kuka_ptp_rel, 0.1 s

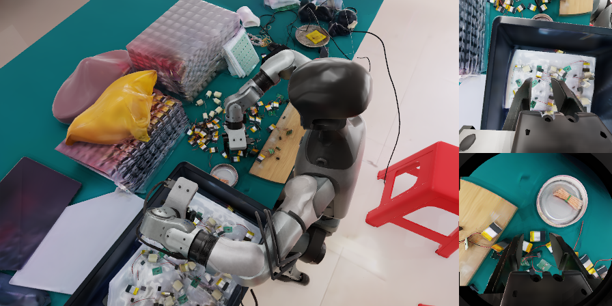R joints -87 -47 91 4 30 8 55, 236 -35 30, -23 40 -89, 88 47 -2, 42. L joints -75 92 -63 13 -37 0 -87, 258 231 149, -3 -50 -86, -100 5 0, 30. Camera 62 418 867, 20 -47 -86, -92 -40 0

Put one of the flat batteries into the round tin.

R: PTP_REL {A1 0.45, A2 0.49, A3 0.17, A4 0.73, A5 -0.30, A6 -0.45, A7 -0.24}
R: GRIP(42.4)
L: GRIP(30.3)
